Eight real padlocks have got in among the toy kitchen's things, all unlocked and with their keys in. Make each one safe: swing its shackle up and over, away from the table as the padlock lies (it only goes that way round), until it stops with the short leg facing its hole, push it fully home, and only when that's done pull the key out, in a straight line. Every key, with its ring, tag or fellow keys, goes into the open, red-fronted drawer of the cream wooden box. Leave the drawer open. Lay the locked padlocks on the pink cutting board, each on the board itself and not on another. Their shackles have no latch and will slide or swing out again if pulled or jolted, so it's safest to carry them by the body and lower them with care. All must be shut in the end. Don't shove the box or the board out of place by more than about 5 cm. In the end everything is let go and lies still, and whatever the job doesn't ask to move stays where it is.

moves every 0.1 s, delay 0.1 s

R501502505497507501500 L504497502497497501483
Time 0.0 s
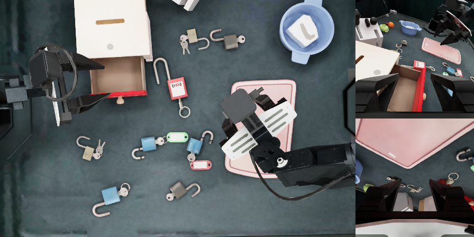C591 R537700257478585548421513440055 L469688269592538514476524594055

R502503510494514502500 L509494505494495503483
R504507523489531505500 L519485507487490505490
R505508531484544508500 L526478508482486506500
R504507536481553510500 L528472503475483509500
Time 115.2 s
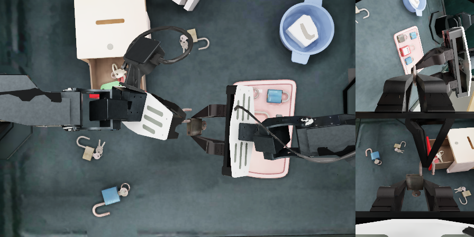C591 R511673248428570505506499600030 L508665253571570496436567539002

L502498497544544497500
L501499496545544497500
L500500496545544497500
L500500495545545497500
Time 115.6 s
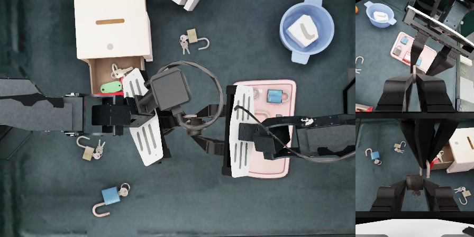C591 R511673248428570505506499600030 L509664251571571496479527594002

L499501494544545497500
L498502495543544496500
L497502496543544496500
L496503496543544496500
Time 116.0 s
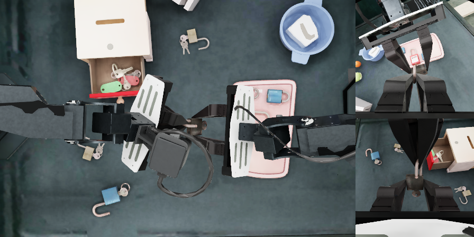C591 R511673248429570505507500600030 L508665248570571496537469587002

L495502497542542496500
L494503498541541496500
L494502499535536496500
L494502500530531496500
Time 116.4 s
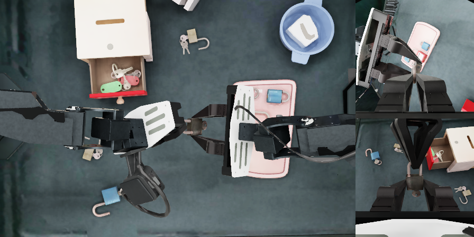C591 R511673248429570505507500600030 L507667248569572497570434526002

L495501500521522497500
L496502501514515498500
L499503500508508499500
L500505500503504500504
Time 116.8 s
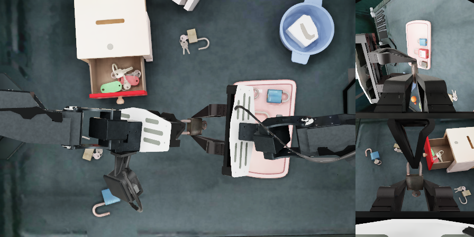C591 R511673248429570505507499600030 L506668248570571497571430488003

L502506500
L504508499
L504508499
L503507500
